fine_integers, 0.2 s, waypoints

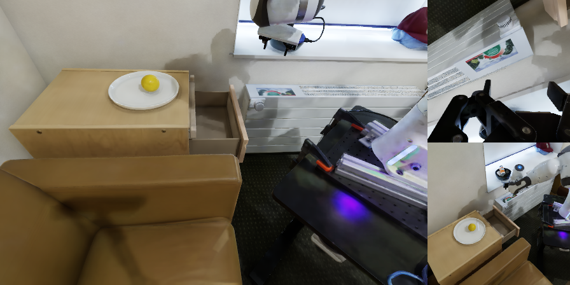R 524 -148 333, 22 -39 -89, 93 35 8, 76. Camera 107 619 654, 47 -51 -72, -69 -72 6
52399,-14774,33264,15649,22072,-2787,7645

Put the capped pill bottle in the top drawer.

56238,-20872,35148,19606,18396,-3113,7654
